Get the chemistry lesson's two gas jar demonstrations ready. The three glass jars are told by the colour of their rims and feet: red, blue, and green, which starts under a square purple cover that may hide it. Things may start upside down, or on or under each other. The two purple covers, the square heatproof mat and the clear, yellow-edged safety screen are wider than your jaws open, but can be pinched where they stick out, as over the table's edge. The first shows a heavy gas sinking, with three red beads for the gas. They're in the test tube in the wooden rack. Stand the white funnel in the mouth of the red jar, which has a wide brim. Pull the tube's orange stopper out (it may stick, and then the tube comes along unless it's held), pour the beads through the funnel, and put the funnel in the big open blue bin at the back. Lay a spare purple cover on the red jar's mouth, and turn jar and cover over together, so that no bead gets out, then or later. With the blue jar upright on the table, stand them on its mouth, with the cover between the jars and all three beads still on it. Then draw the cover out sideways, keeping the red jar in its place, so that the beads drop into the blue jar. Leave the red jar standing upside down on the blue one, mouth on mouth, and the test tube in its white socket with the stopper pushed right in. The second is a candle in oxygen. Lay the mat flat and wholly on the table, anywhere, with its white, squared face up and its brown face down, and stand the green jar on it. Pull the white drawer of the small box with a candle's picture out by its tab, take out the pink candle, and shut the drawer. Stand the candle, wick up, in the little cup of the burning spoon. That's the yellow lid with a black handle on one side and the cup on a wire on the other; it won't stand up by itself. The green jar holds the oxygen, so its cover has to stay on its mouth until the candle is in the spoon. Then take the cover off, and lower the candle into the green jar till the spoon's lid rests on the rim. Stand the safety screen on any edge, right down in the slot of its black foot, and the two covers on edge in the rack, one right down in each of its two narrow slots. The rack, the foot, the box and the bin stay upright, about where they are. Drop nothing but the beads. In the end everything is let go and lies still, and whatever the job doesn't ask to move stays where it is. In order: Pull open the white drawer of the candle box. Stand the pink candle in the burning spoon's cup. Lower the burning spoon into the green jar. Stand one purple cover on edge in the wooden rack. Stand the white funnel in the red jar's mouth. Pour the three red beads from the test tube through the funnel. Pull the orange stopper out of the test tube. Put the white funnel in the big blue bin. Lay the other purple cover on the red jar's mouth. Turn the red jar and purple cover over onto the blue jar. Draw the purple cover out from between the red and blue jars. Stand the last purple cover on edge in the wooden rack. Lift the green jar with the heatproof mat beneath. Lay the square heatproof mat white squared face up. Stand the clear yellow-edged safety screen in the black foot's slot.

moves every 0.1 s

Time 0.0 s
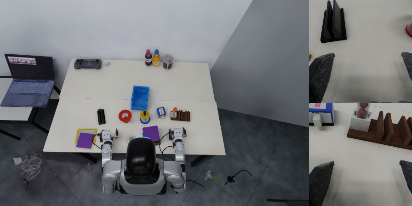C562 R546778348499540592599485508084e541756261 L432777345491537592600502509083e445757258

R491499506497498502460
R481497513494496503460
R470497518491493505462
R468497518490493505481
